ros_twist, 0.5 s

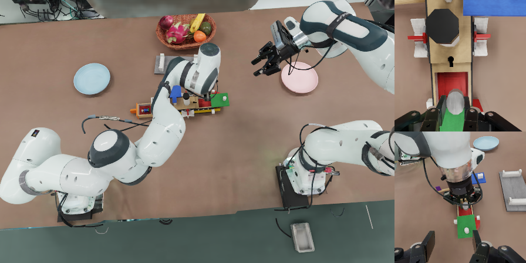R 341 -290 322, -7 69 -72, 99 -4 -13, 54. L 347 -97 104, 1 0 -100, 100 2 1, 25. Camera -203 -15 1121, 34 -2 -94, -8 -100 -1

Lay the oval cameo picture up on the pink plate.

right_twist: {linear: {x: 0.015, y: 0.026, z: 0.003}, angular: {x: 0.09, y: 0.28, z: -0.13}}
right_gripper: {position: 0.055}
left_twist: {linear: {x: 0.007, y: 0.008, z: 0.108}, angular: {x: -0.15, y: 0.02, z: 0.02}}
left_gripper: {position: 0.000}
